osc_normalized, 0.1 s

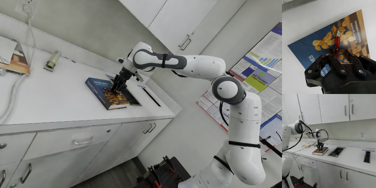R 687 155 58, -4 1 -100, -95 31 4, 43. Camera 176 791 401, 46 -84 -29, -60 -53 60

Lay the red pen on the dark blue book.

[-0.048, -0.012, 0.069, 0.000, 0.000, 0.000, -0.63]
